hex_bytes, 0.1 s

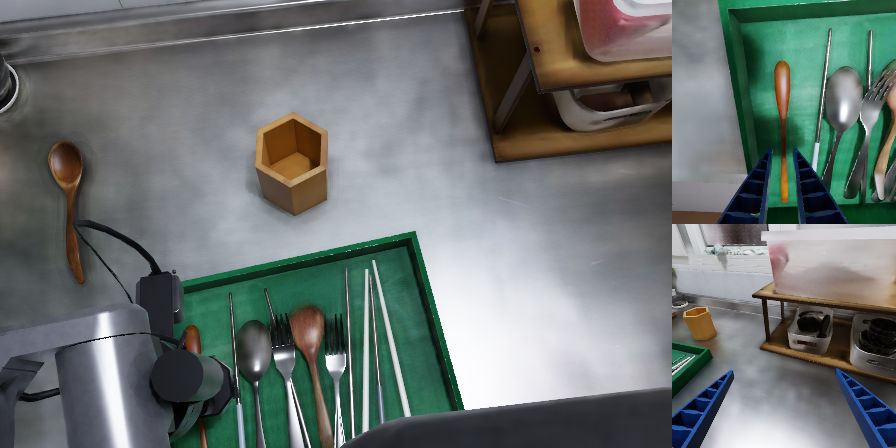R 422 637 157, -47 25 85, 88 1 48, 101. L -156 775 62, -2 99 10, 98 0 18, 20. Camera 841, 0 95 32, 100 0 0

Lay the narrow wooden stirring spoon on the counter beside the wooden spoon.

8008008008008008000007CC8077FB7FD7EE7EECB8
